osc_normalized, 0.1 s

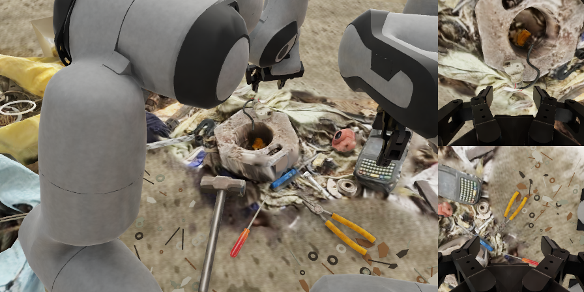R 337 -211 313, 2 -1 -100, -100 0 -2, 85. L 621 15 190, 26 7 -96, -34 94 -2, 56. Camera -196 -8 850, 66 12 -74, 18 -98 0

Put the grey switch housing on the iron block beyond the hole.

done
